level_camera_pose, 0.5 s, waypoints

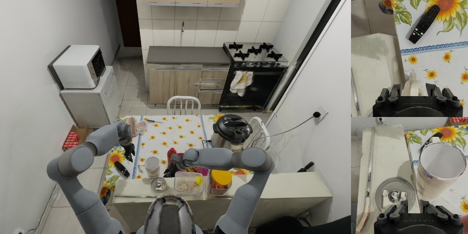R -43 1081 516, -54 84 6, 11 0 99, 24. L -255 1019 600, 9 100 -1, 11 0 99, 48. Camera 1313, 2 72 70, 100 -3 0
R489770379446584506511500599024 L436755400509600499511500599048

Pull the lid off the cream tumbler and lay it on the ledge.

R491760379445583506511500599024
